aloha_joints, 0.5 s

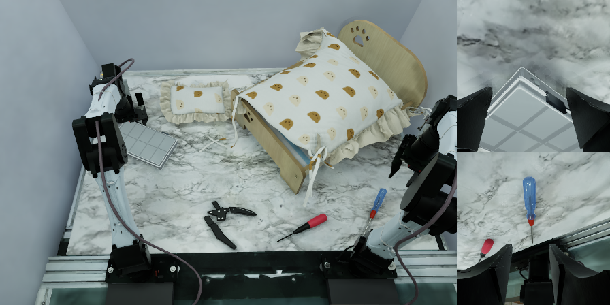R joints -31 95 78 -75 0 3, 218 -436 139, -2 1 -100, -57 -82 0, 47. L joints 12 139 117 -51 -2 -3, 498 410 23, 28 9 -95, 27 -96 -2, 92. Camera -164 46 957, 50 1 -87, -1 -100 -2
[0.202, 2.425, 2.048, -0.884, -0.038, -0.060, 1.00, -0.536, 1.653, 1.368, -1.301, -0.005, 0.052, 0.51]

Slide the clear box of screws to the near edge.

[0.172, 2.185, 1.648, -0.889, -0.021, -0.091, 1.00, -0.536, 1.653, 1.368, -1.301, -0.005, 0.052, 0.52]
